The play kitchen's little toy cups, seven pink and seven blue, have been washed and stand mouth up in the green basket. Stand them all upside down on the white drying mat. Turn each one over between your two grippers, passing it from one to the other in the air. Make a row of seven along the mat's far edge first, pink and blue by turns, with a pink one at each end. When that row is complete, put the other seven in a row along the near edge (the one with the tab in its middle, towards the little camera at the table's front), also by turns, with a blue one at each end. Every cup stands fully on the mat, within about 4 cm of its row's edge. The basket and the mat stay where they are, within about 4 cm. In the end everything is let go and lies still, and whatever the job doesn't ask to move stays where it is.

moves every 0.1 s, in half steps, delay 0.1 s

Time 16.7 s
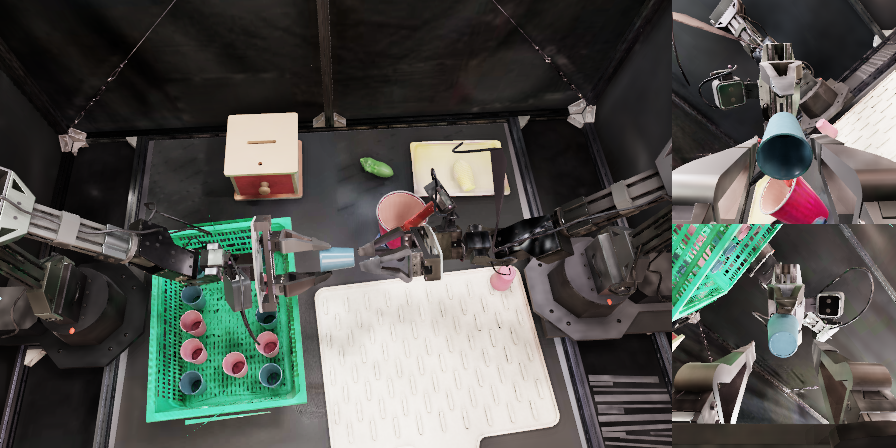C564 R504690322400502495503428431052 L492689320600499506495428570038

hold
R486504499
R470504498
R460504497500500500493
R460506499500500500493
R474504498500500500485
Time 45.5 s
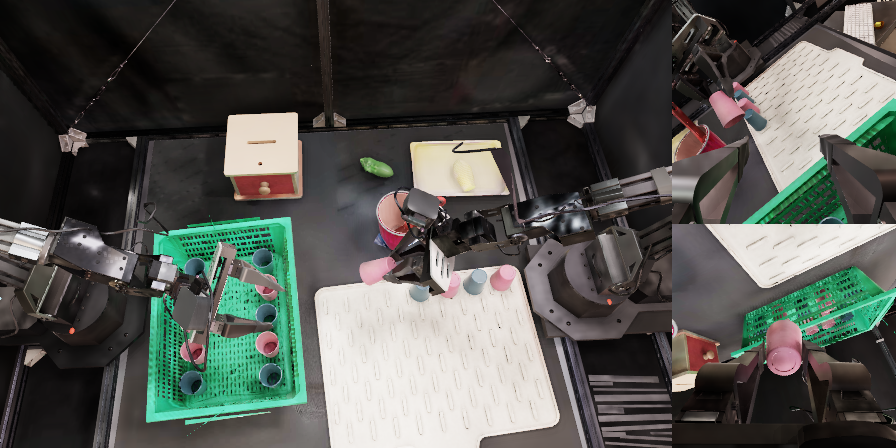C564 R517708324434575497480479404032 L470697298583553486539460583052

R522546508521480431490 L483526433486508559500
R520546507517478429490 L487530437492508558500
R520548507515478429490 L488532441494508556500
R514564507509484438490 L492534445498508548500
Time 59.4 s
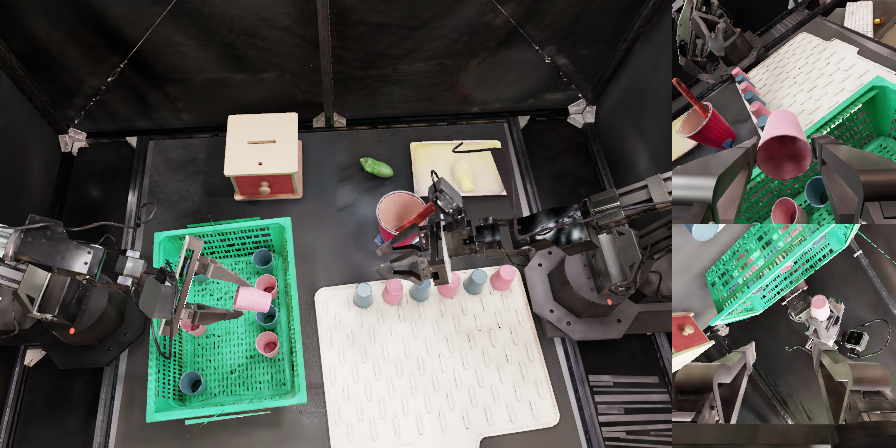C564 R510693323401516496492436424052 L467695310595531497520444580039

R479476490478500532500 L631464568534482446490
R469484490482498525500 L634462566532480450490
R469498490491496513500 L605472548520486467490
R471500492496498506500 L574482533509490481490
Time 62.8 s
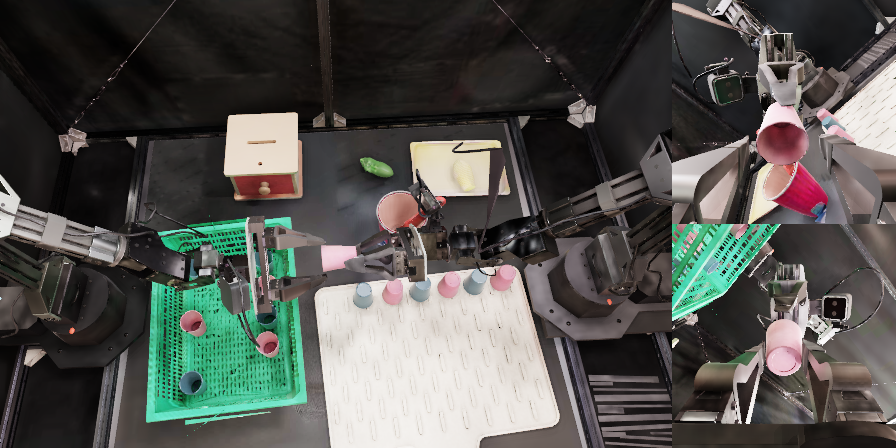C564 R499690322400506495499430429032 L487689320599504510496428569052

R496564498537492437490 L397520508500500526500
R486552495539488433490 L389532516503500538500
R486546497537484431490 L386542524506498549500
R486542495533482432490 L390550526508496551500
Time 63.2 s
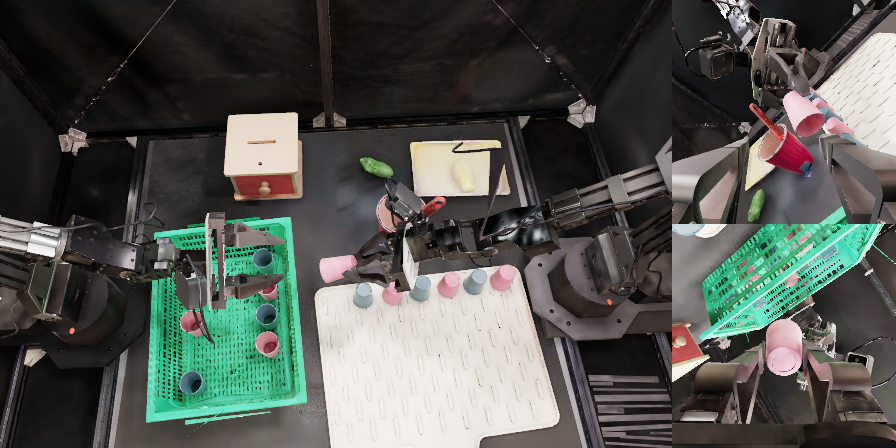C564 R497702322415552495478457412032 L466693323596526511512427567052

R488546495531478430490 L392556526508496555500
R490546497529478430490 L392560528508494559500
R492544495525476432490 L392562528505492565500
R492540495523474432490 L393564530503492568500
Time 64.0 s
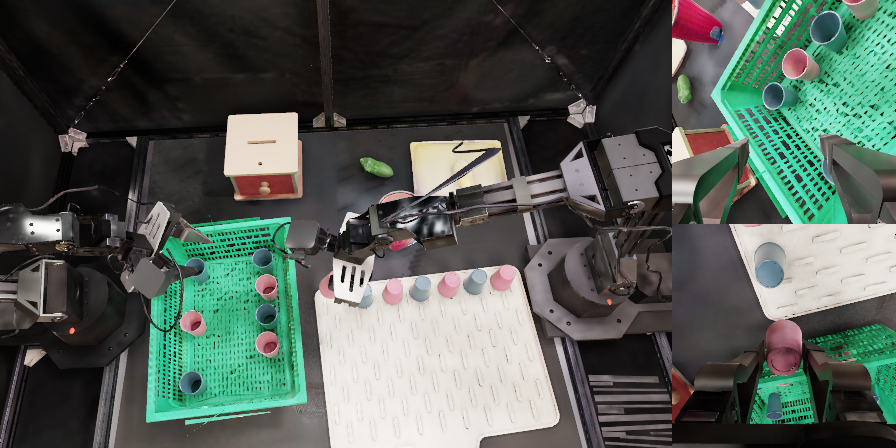C564 R495719322479598501490498401032 L432711331553583518555450566052

R500564496504494470490 L453546519491488545500
R500544496501496482490 L473536512492492531500
R500516496500498494490 L492520505495498518500
R498500496 L500508504497500508500
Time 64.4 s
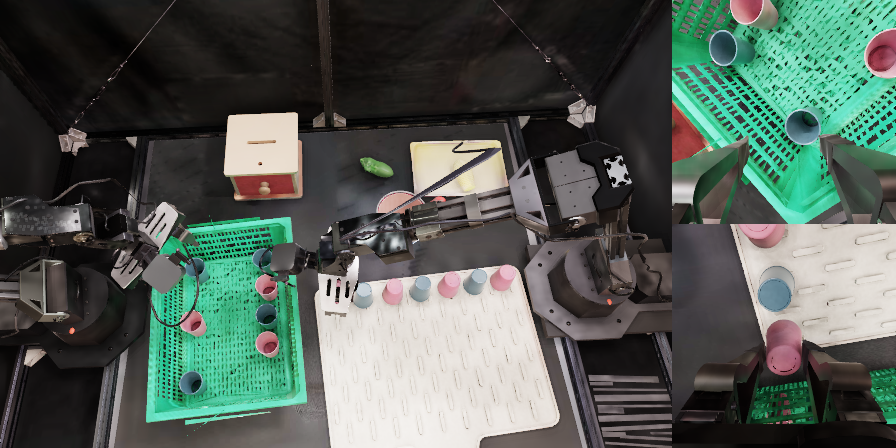C564 R495730322494600502493502400032 L425719333533593516561466572052

R498492496 L504500504
R498490496 L506498504
R498488496 L506498502
R498488496 L506498502
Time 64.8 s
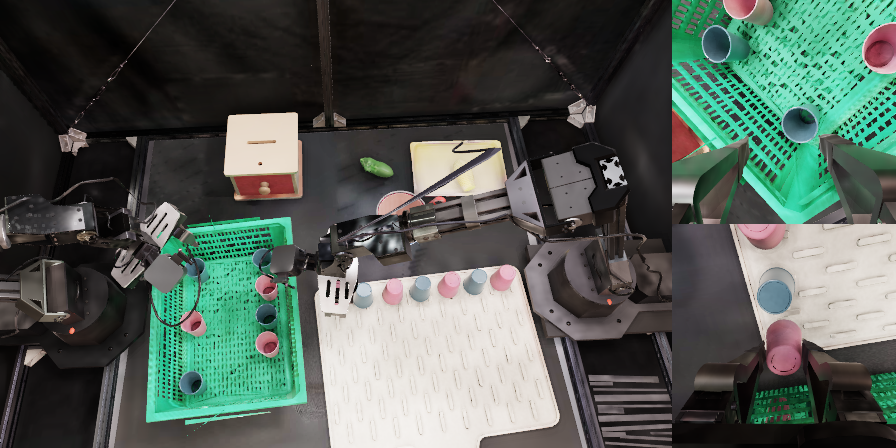C564 R495730322494600502493502400032 L425719333533593516561466571052

R498488496
R500490496
R500492498
R500492500
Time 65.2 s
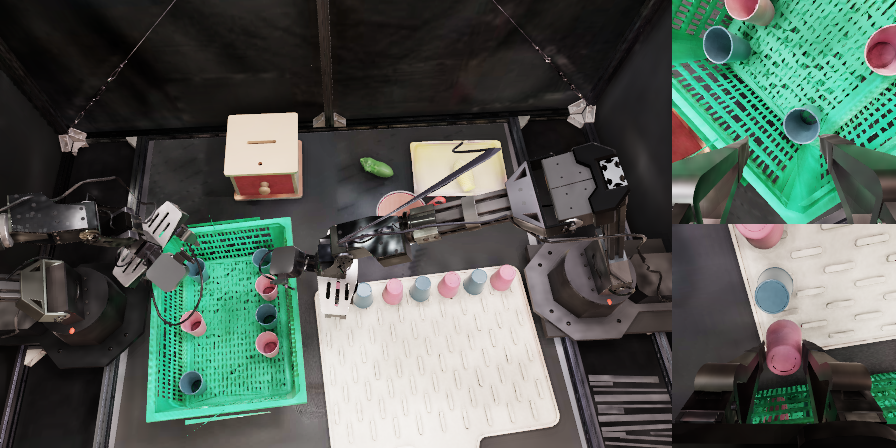C564 R495730321494600502493502400032 L426719333533593516561467572052

R500492502
R500492502
R500496502
hold
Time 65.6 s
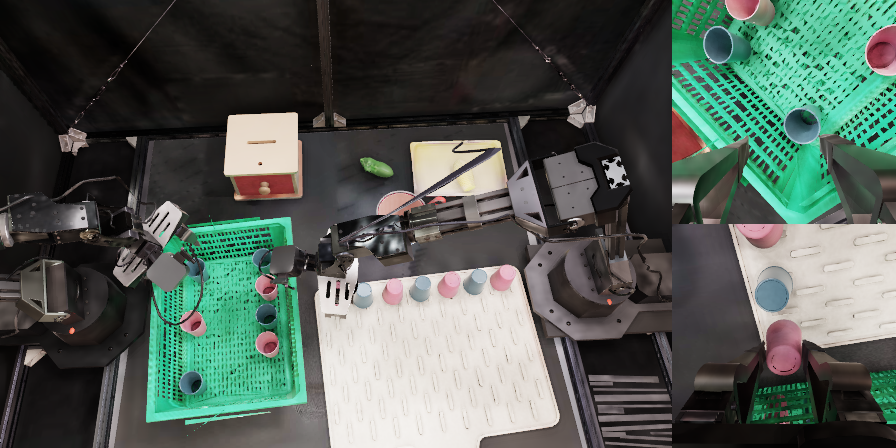C564 R495729321493600502493501400032 L426719333533593516561467572052

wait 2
R502510500500500498490 L498516500497500510500
R504520500500500494490 L498532500495500520500
R504530502500500494490 L496558500491500535500
R504538502501500492490 L496576500487500547500
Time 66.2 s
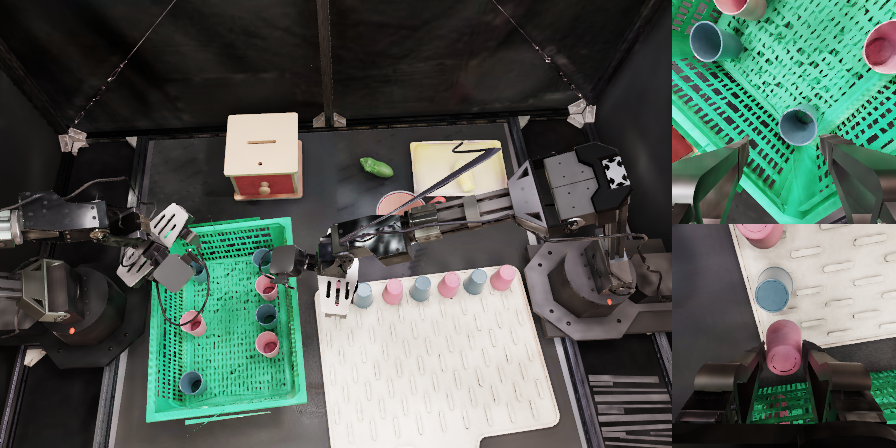C564 R495729321494600502493502400032 L426724334522597513565476572052

R506544502501500492490 L496570498489500541500
R506540502503500492490 L496554496492500531500
R504532502502500494514 L498536496495500520500
R506528502500502494500 L500524496495500514500
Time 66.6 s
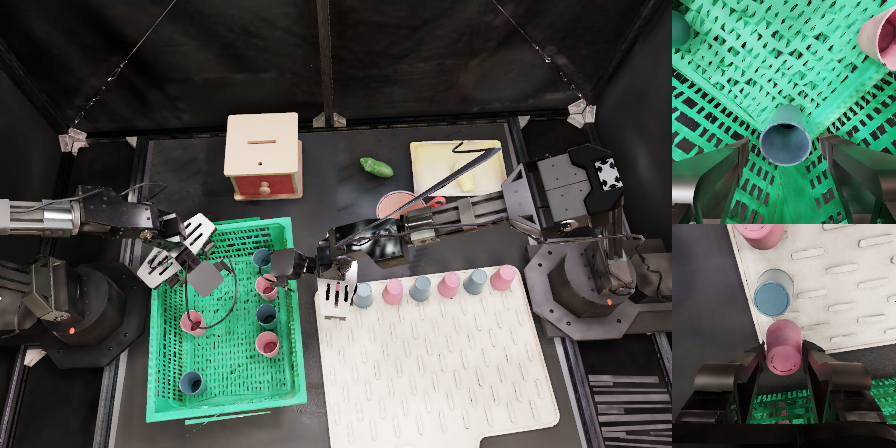C564 R495733322496600503493502400039 L425735334499600506568496574052

R506524500500502494510 L500512496497500508489
R506524502 L498504496500500504489
R506508500500500498500 L498500498500500502483
R504492500500500500500 L498500496500502502489
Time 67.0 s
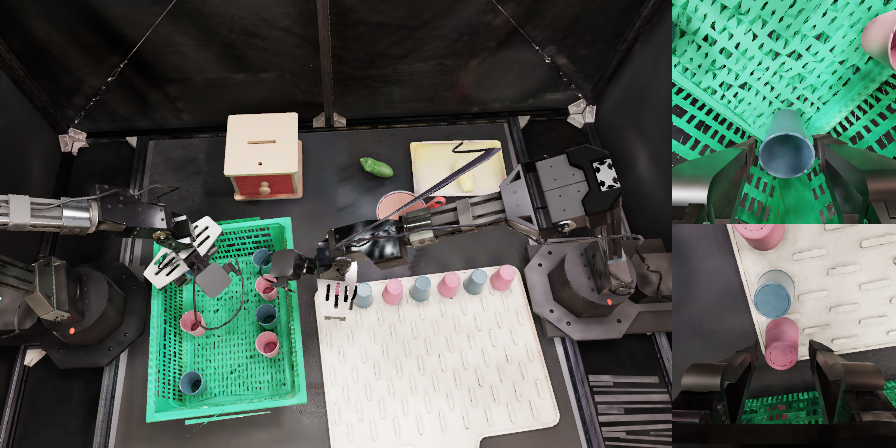C564 R495733322496600503493502400045 L426736334497600505567498574038

R506458502499504518500 L498486496503502492494
R508424501496508534500 L498470496505500482494
R512416503492518552508 L498434496513502463494
R518430501487524561508 L498410496516500447504
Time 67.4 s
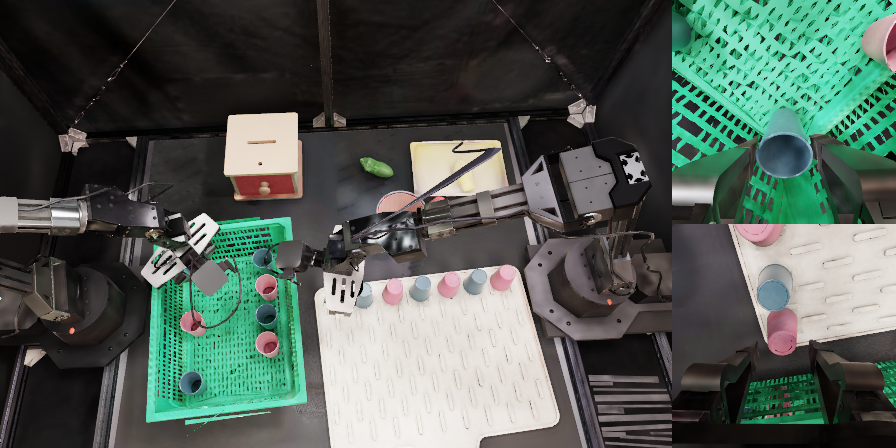C564 R496723322478598501488499401048 L427731334508599509567488574038

R522444502483526567500 L515400493519502431500
R524450502481524569500 L531404488520506425500
R526454502477524568500 L553418482516508421500
R528456504475522568500 L568428479512508419500
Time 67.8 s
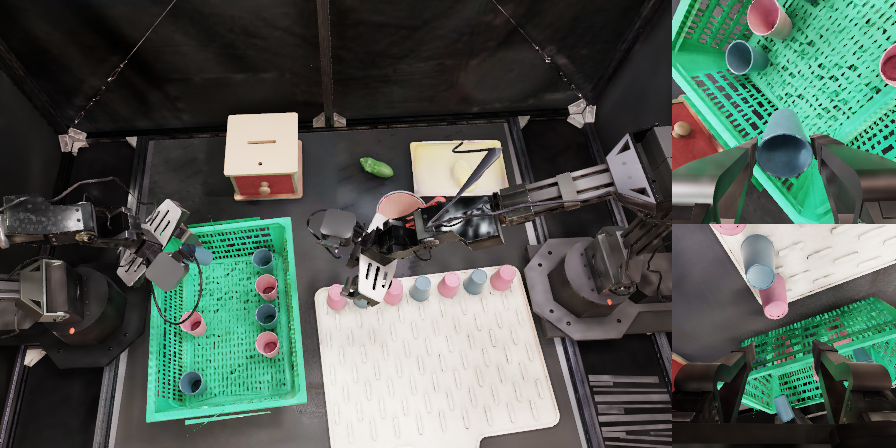C564 R499712321439579497477479405052 L432712333551584519554451568038

R530460506473520564500 L590436475504508420500
R530462506471520562500 L605438470500508424500
R527464508470518558500 L623440467495508429500
R529466508470514556500 L635446462493510435500
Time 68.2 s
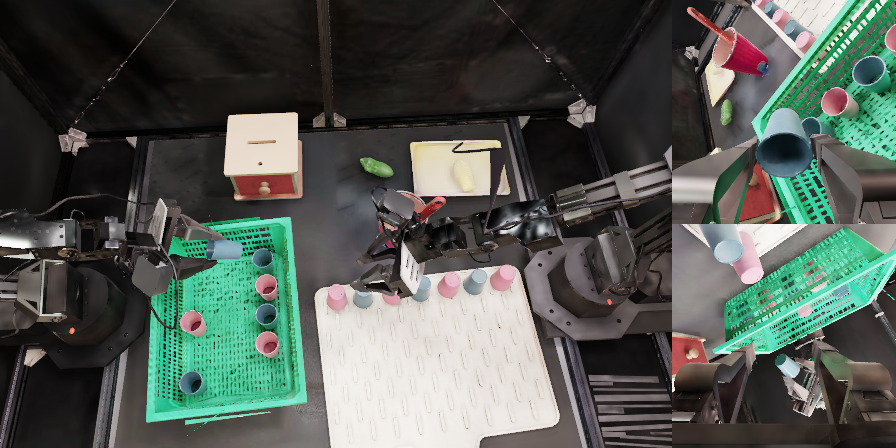C564 R503702321412547495480453414052 L450700329585550518527430566038

R528464506470510554500 L641452462492510439500
R528462506470508554500 L645454467490506441500
R518464507475506546500 L649454469494504443500
R505466508479504539500 L644458473494502449500
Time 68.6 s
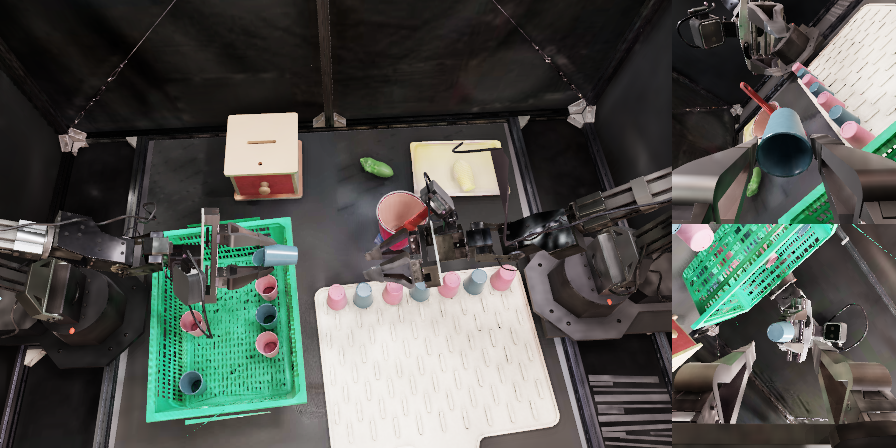C564 R507691321401512493497433426052 L476693323598519512506427568038

R490488505486502521500 L610470480495502466500
R480510505493502508500 L577480488497502480500
R484522505 L540488495499502490500
R488520503 L517490493498502494500
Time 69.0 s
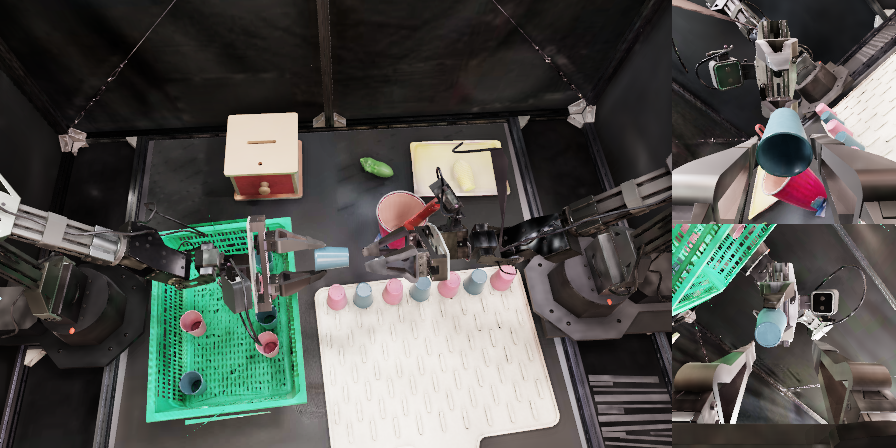C564 R505687321400500494504428431052 L492691321599505512495427568038

R492518503 L502490494
R494518506 L500490494
R496518506 L500490494
R494516506 L498490494
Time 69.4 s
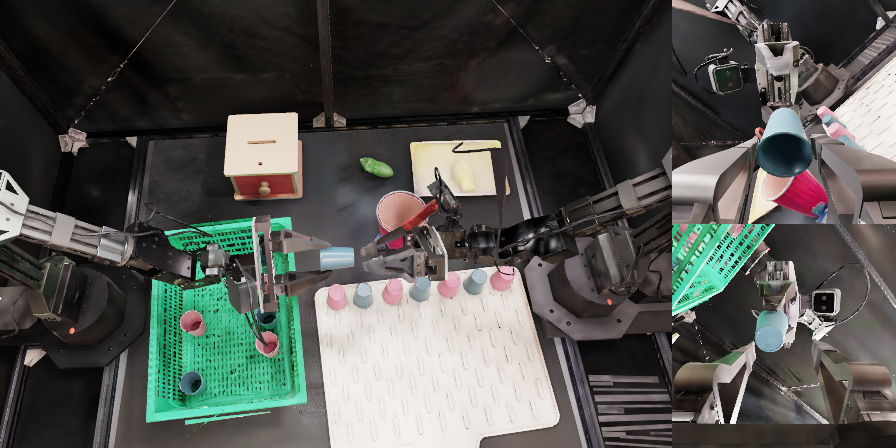C564 R505688321400500494504428431052 L492690321599504511495427569038

R496512504 L498490494
R498508504 L498492496
R498504502 L498494498
L498494498
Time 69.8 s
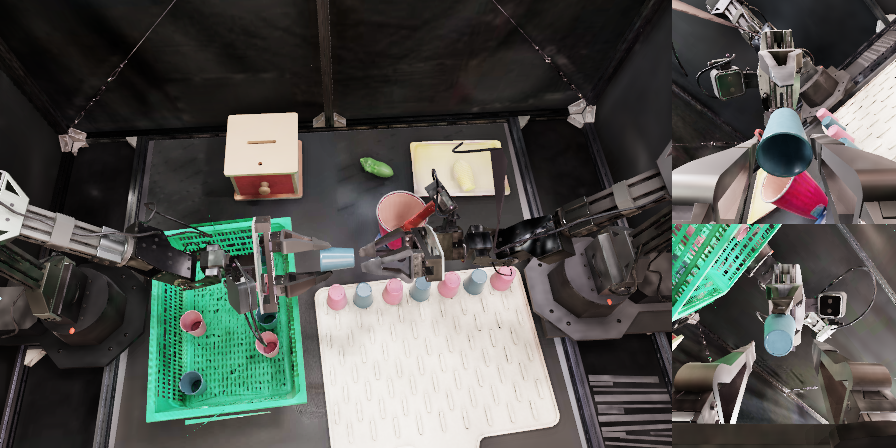C564 R504690322400502494503428431052 L492690321599503511495428569038

L498496498
hold
hold
hold
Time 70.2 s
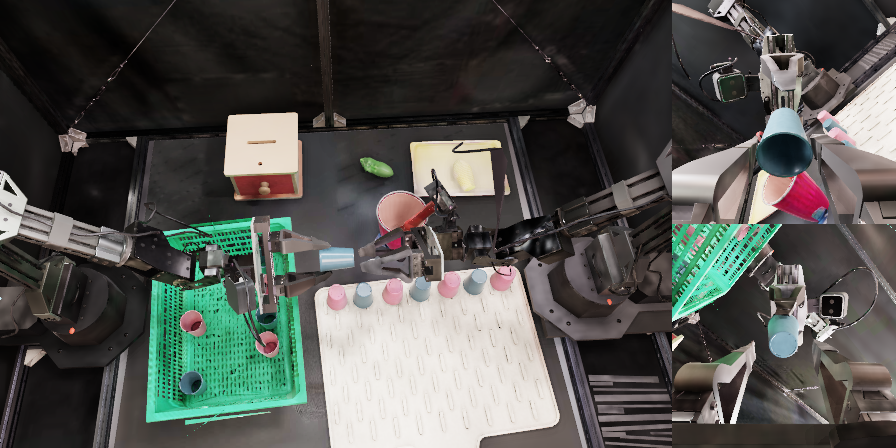C564 R504689322400502494503428431052 L492689320599503511495428569038

hold
R486502499
R470502500
R464500499500500500493
R464500497500500500493
R476500500500500500485
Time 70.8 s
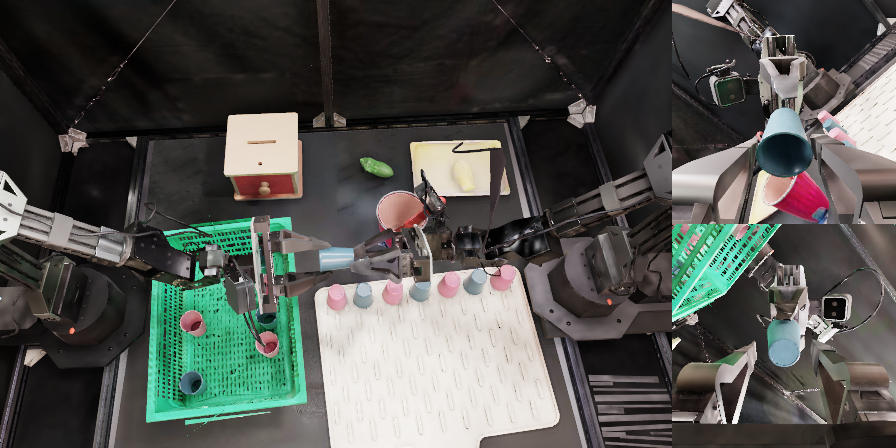C564 R499690321400502494503428431046 L492689320599503511495428569038

R490498499500500500489
R496498500500500500483
R498498500500500500488
R500500500500500500493 L500502500500500500514
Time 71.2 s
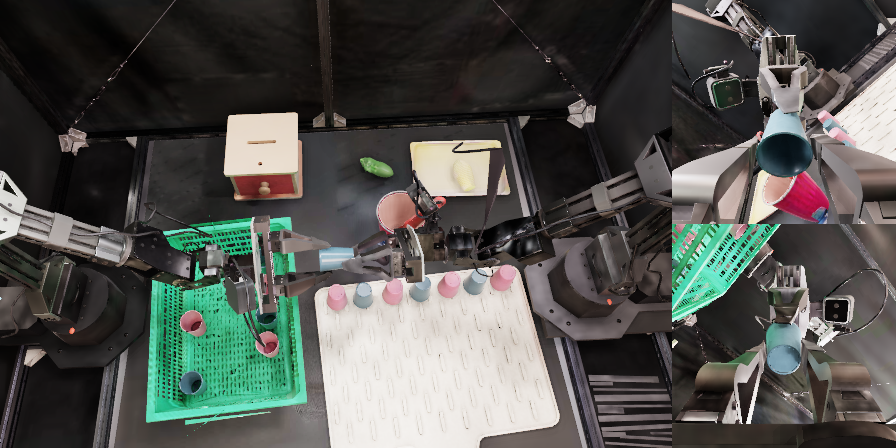C564 R497690321400502494503428431031 L492689320599503511495428569038

R500500500500500500494 L500500500500500500507
R518500497500500500494 L492500499500500502511
R538500495500498498504 L482502499500500502506
R582510472499490490500 L460502495498500502505
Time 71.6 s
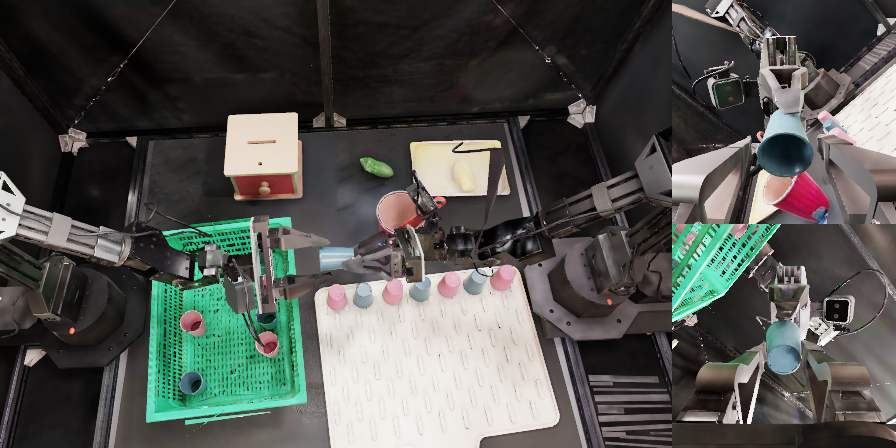C564 R499690322400502494502428431031 L491689320599503511495428569052

R616520444497482482500 L442506494498502504500
R636532420492474469500 L423514488489504515500
R643540410491470459500 L409526485480504525500
R645546412491466453500 L407536481473504534500
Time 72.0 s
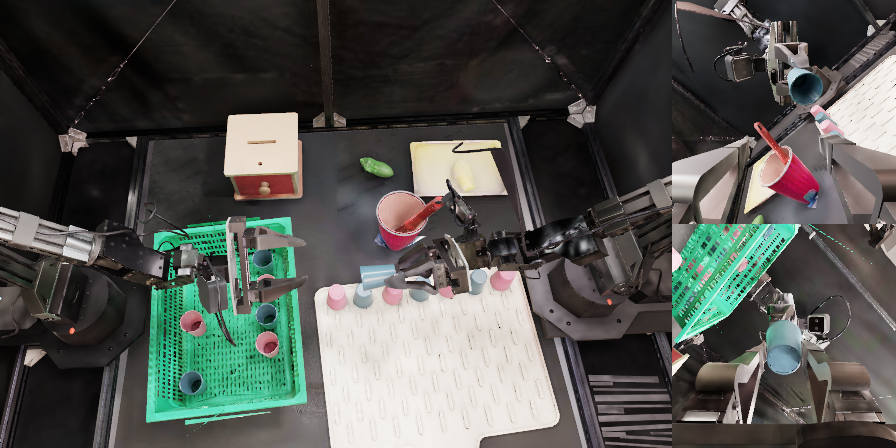C564 R523692308404519479499424435031 L476690318599512508502434575052

R643552412494464449500 L409542479471504538500
R638556418500462450490 L411548479471502542500
R635558416504460448504 L413552480473502544500
R626560423512460447500 L413556478473500546500
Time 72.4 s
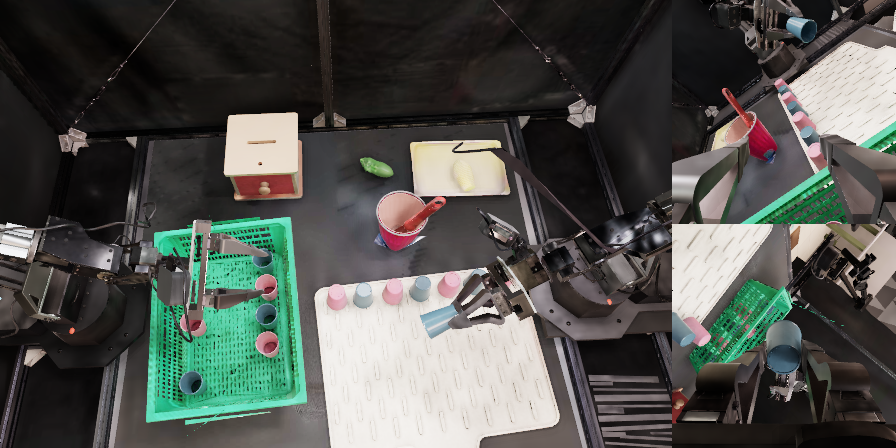C564 R543698296418541461493424435031 L462695315595532503515448584052

R618556428516460445500 L413560478472498548500
R605544434524462446500 L413562480476496552500
R599540439530462446500 L415562480482496557500
R592544443540464447500 L421558482488498559500
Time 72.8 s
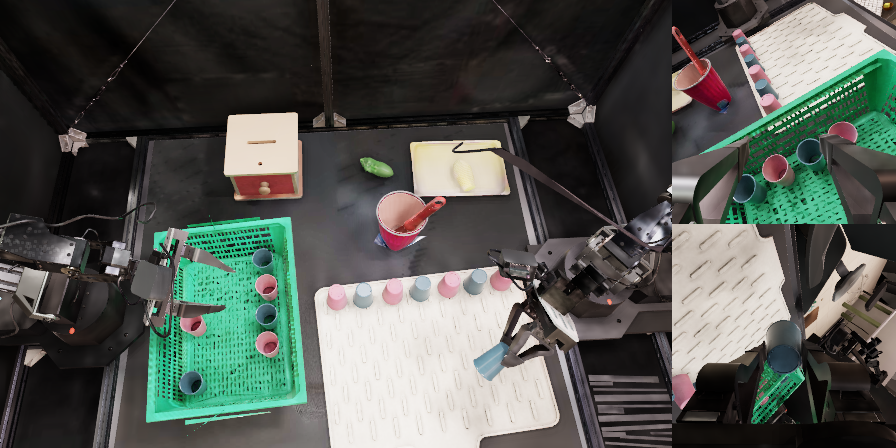C564 R563706284447570452485437424031 L447704311581558497526470592052

R588546446546466447500 L431548483490498559500
R586552448550464454500 L437546485494496560500
R586558448551464460500 L439546483495496562500
R565578463549472465500 L447548486500500554500
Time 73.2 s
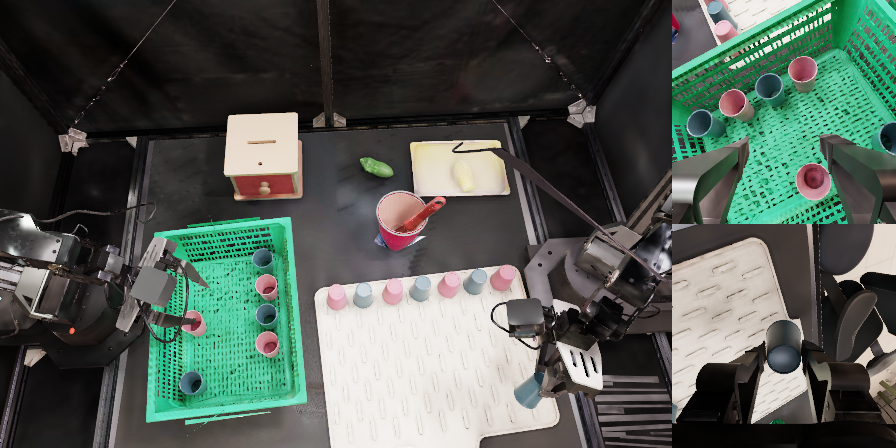C564 R578714275479592468489465407031 L434713308556583494532485594052

R544592477548480469500 L455548489503504546500
R521578491538492479500 L473540492504504532500
R510558499525496486500 L486530495502502524500
R506530498513498493500 L496516500503500514500
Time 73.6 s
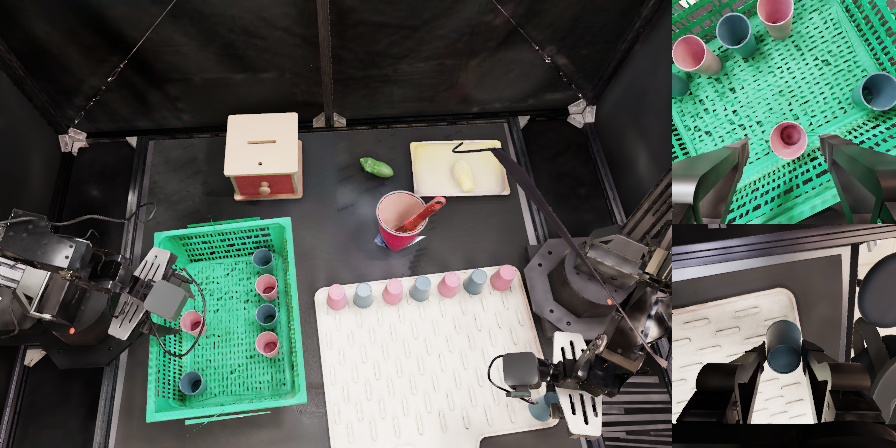C564 R583728273495599490492489401031 L428720306537593494536491593052

R504512498506498496500 L500508500501500508500
R502504498
R504502500 L504500500
R504502500 L504500500
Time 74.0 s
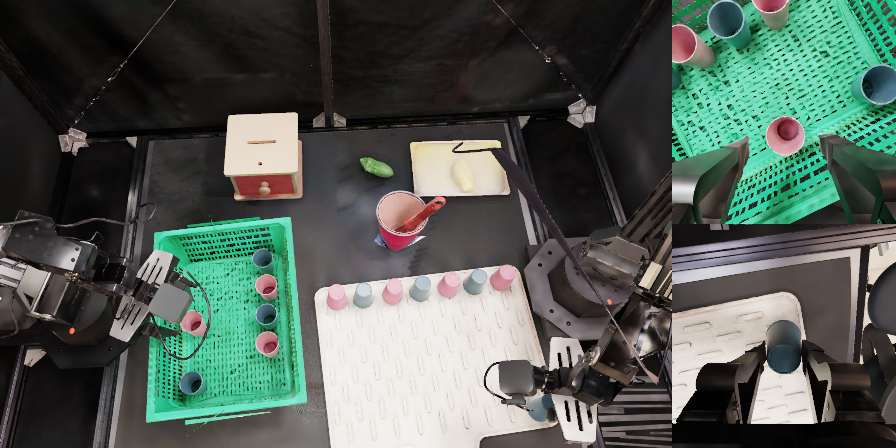C564 R583729272497600492492492401031 L428721306535594495536491593052

R504502500 L504500500
hold
hold
hold
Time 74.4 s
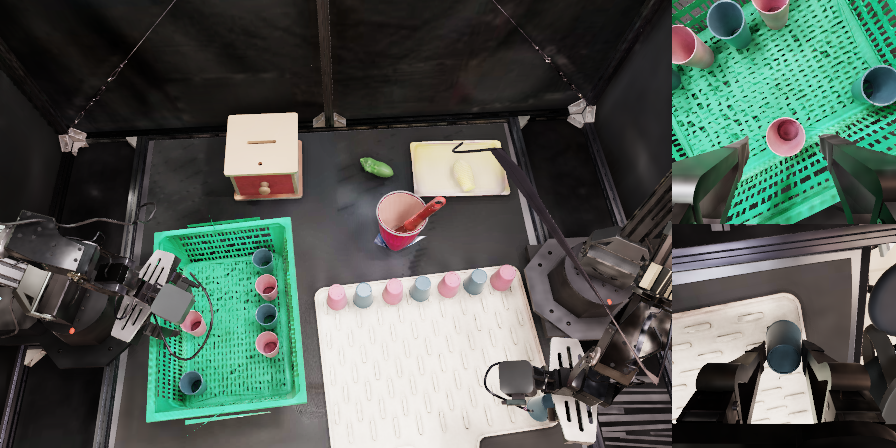C564 R583729272497600492493492401031 L428721306534594495536492593052

hold
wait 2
R502510500504500498500 L500514502501500508500
R502520500506500496500 L500526502503500516500
R502526500508502495500 L498550502506500531500
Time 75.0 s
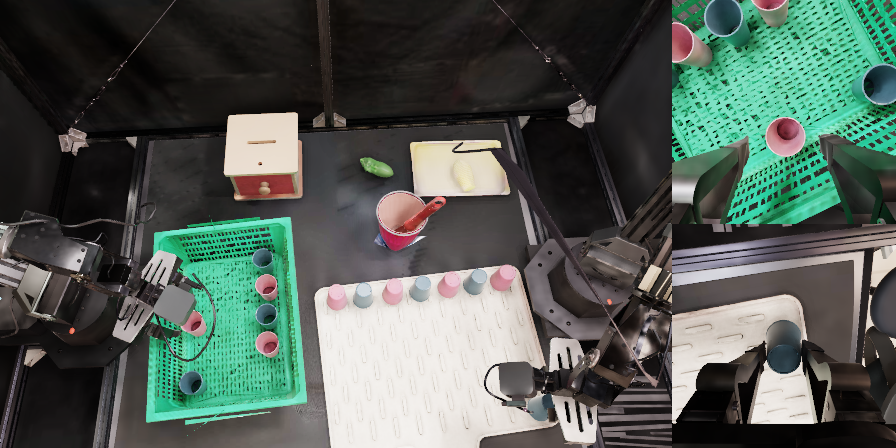C564 R584731273498600495493495400031 L428724306527596496537493593052

R500526498508502495500 L498564502507500541500
R498522496508502497500 L498560502507500537500
R498518498506502496500 L500546502506500529500
R498510498504502498514 L500530502505500518500
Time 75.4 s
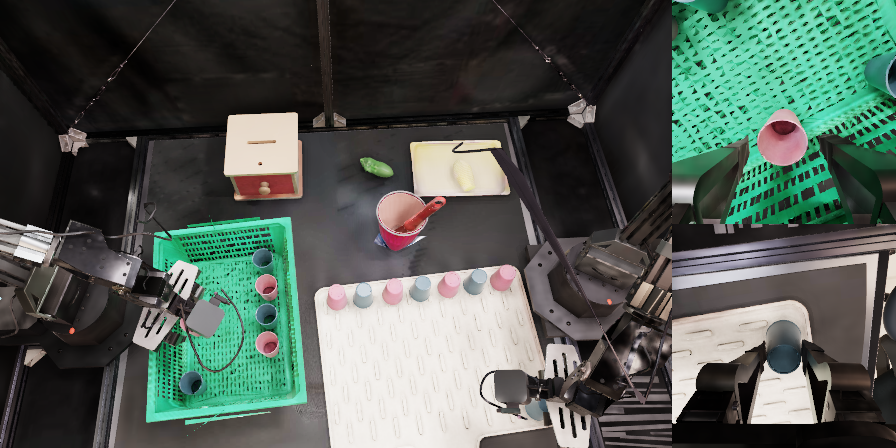C564 R584735273501600500494500400031 L428733307507600500539497592052

R498504498 L500522500503498512500
R498500498500502500510 L498512500501498508489
L498504500500498504489
R498484498494502504500 L498502500500500500483
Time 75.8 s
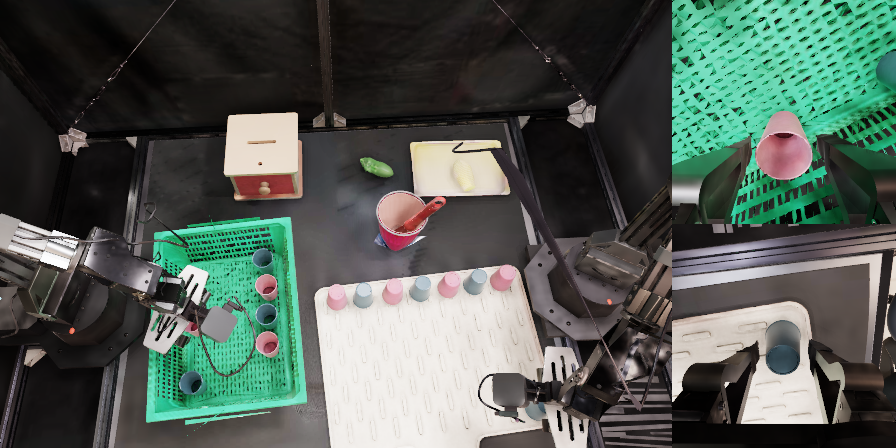C564 R584735272501600501493501400045 L428736307501600501539499592041

R498470498487502507500 L498500500500500500489
R487440507473506514500 L498486500499500492493
R479418518462512521500 L500472500497498482493
R455420539452522531508 L500440500493498459493
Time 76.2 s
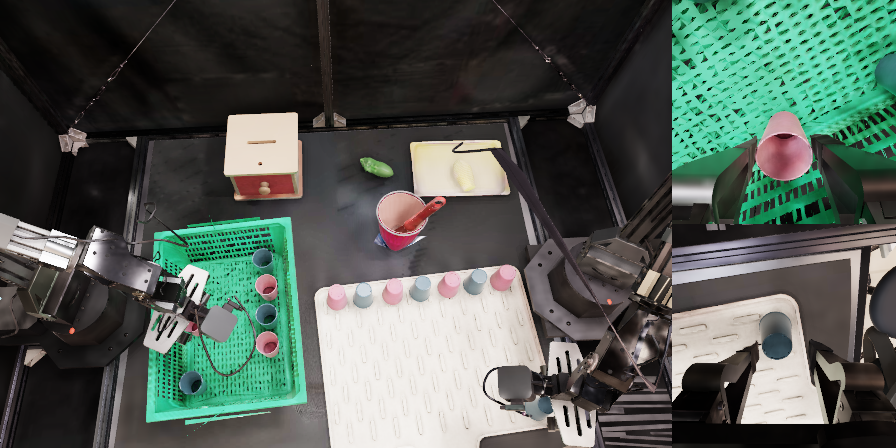C564 R581724272491598482490482402046 L429732307509600500538497592039

R438432552449530536508 L498416500490498445490
R429448559449532542500 L510406503491500431490
R429456559450530548500 L522406508491500425490
R425462561456530553500 L543420513496502421490
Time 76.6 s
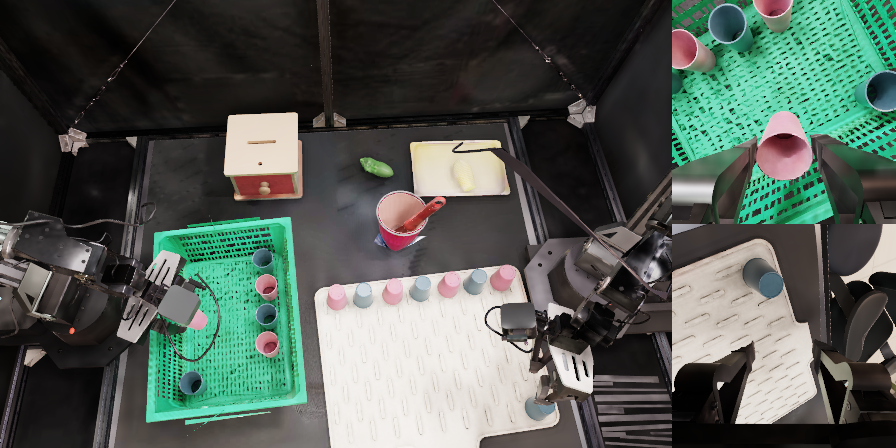C564 R570714280465584459483451415052 L431717306544590494536488593039

R421464560462532555500 L559428518502502418490
R417466566470534556500 L580436524510502423490
R411462572478536557500 L596436525518504425490
R402462579486538555500 L610442532525504436490
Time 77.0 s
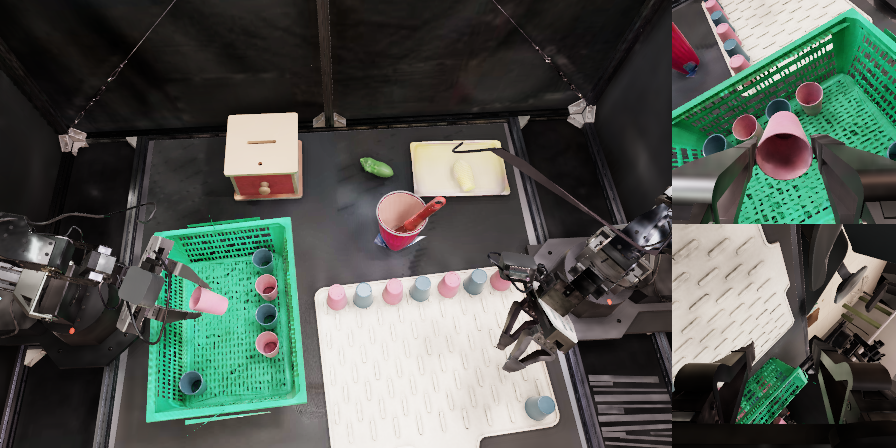C564 R553705292427551455489426433052 L447701310584554496526465590039

R396462585494540552500 L614450532528502444490
R387462588500538550500 L614458532530500450490
R383464592505540546500 L614458530532500452490
R379464589509536545500 L616458531530498452490
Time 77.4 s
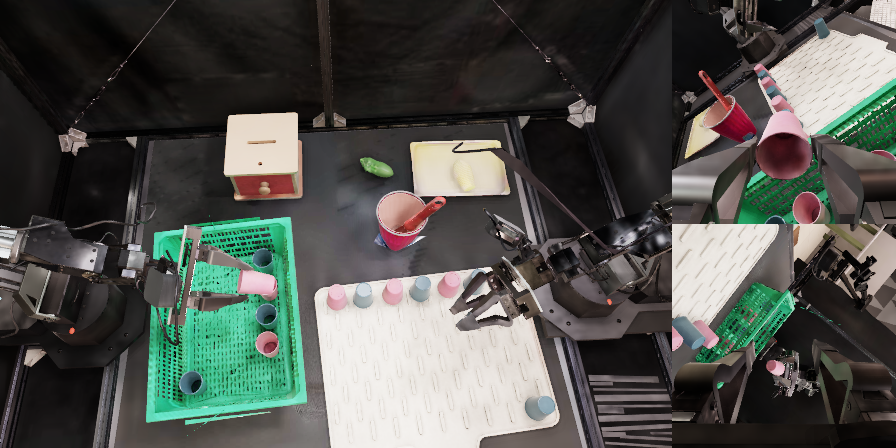C564 R536698304408528471497423436052 L465696314595530502516444581039

R375460589511534545500 L616460531530498450490
R372456583511530541500 L610464528525496458490
R374460577510526533500 L604468526519496465490
R400472553506518523500 L577478518510498477490
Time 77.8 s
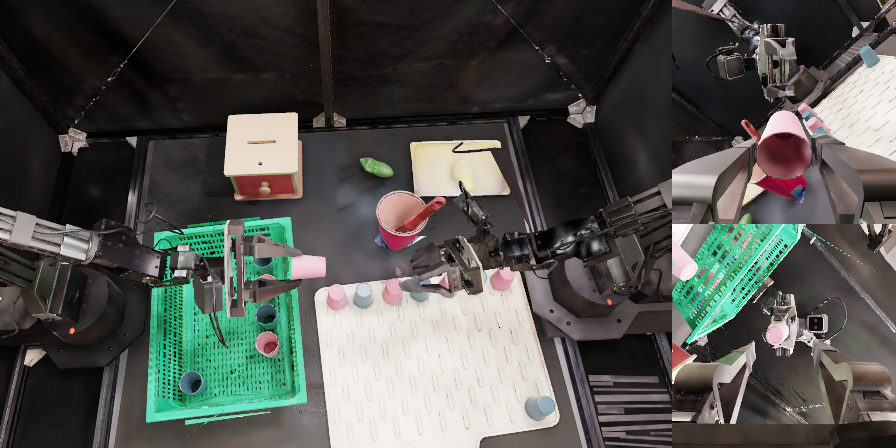C564 R511691319401506490502427432052 L487691319600503506499429571039

R427484533503512512500 L551484514505498486490
R463490517502506506500 L523488510500498494490
R483492511 L510488507
R495494508 L502490504
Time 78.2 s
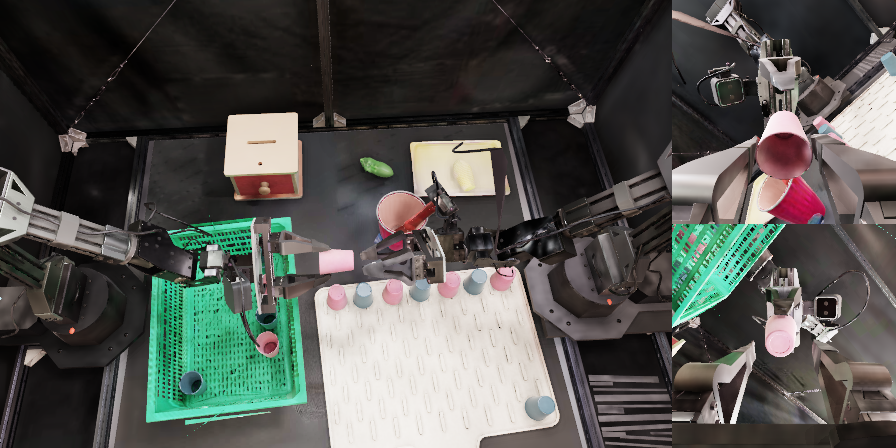C564 R505690321400503493503427432052 L492690320600500506496428570039

R497494508 L498492504
R499494508 L496492504
R499494508 L496492504
R500496506 L498492504
R500498504 L498494504
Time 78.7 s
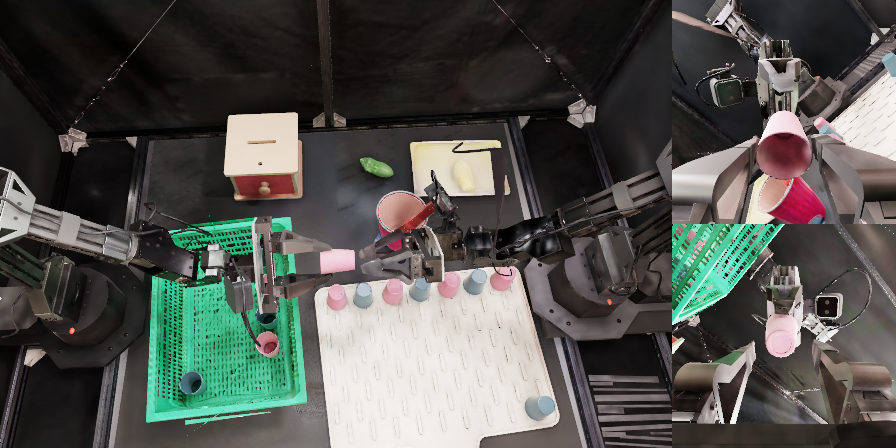C564 R504690321400502494503428431052 L492690320600500506496428570039

L498494502
L498494502
L498494500
hold
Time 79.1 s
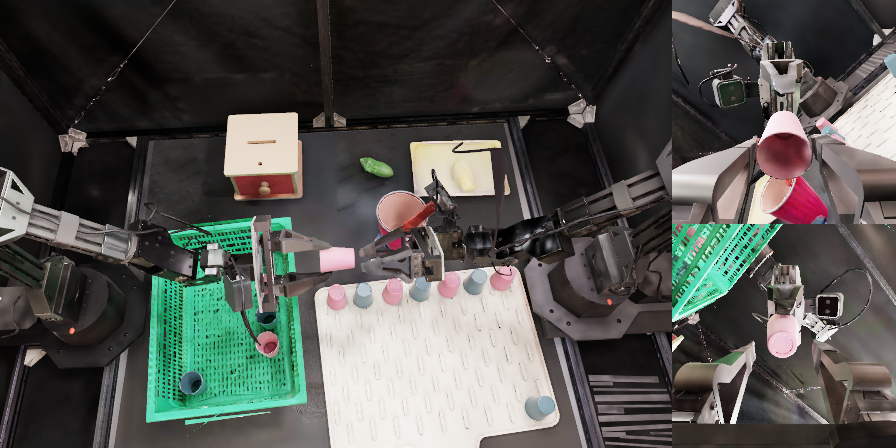C564 R504690322400502494503428431052 L492689320600499506495428570039

hold
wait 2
R484498499
R468496500
R462500501500502500493
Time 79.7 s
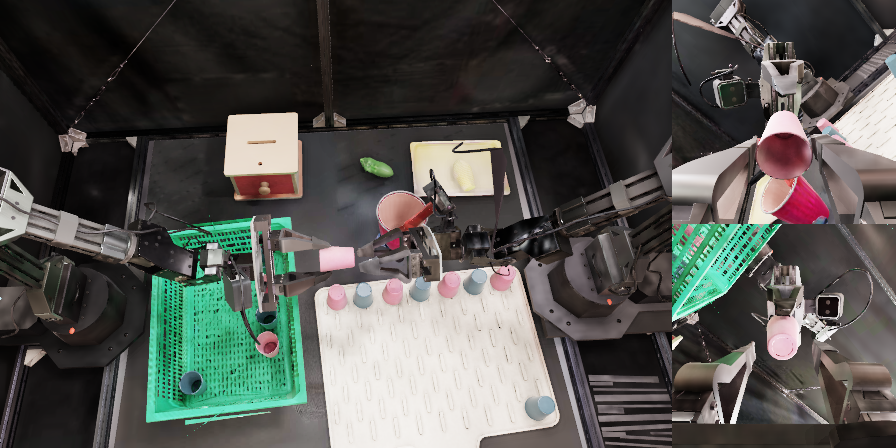C564 R502689322400501494503428431052 L492689320600499507495428570039

R464500501500502500493
R476502498500500500485
R490500499500500500489
R496500500500500500483
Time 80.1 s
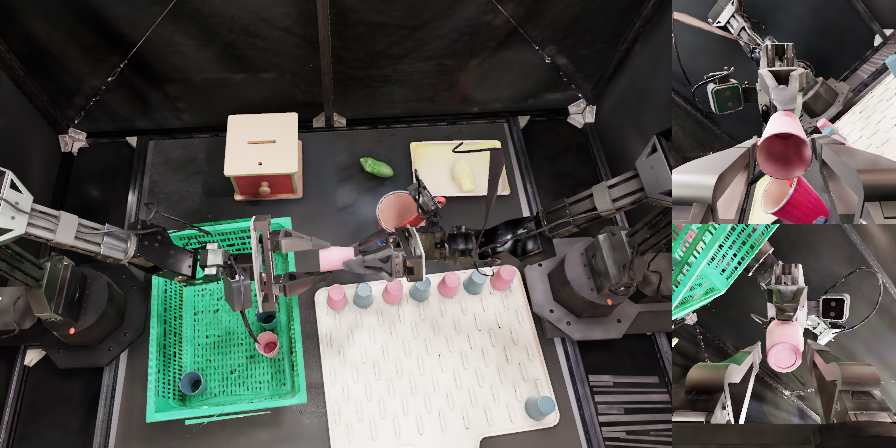C564 R497690322400501495503428431034 L492689320600499507495428570039

R498498500500500500488
R498498500500500500492 L500502500500500500514
R498498500500500500493 L500500500500500498506
R516500495500498498493 L484502499500500500511
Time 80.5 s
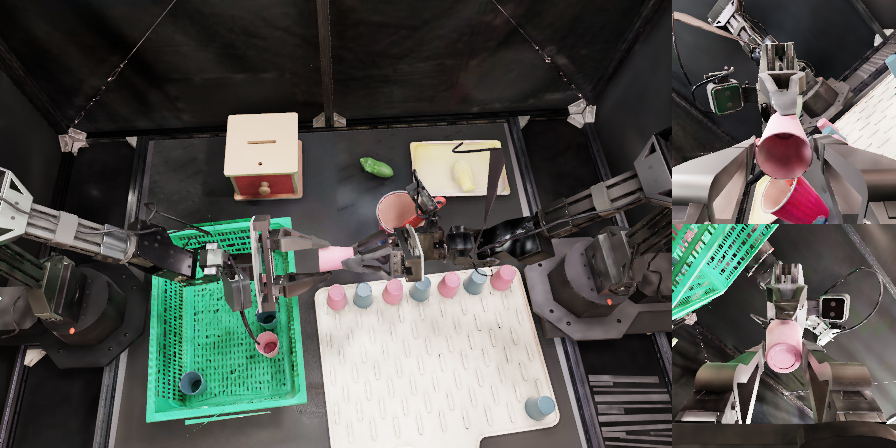C564 R497689322400501495503428431032 L492689320600498507494429570048

R534504495 L470504498500500502506
R572512471499490490490 L446506504483498511505
R600520445499484482490 L429512509465498517500
R618530418496474468490 L431518515446492526500
